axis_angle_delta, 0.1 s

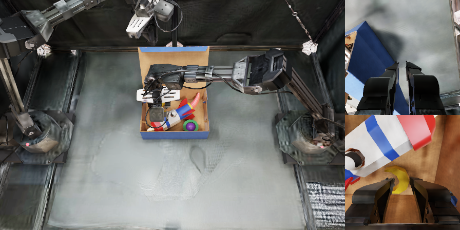R 130 51 22, 0 -3 -100, 0 100 -3, 25. L 283 68 210, -16 -30 -94, 91 -41 -2, 9. Camera -295 -15 828, 43 2 -90, 1 -100 -2

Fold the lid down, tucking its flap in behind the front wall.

right position: -0.1 0.1 3.6; rotation: 0.97 -0.24 0.01 1.6; gripper: 2.4
left position: -0.4 -3.7 0.2; rotation: -0.66 -0.69 -0.31 1.1; gripper: 0.7
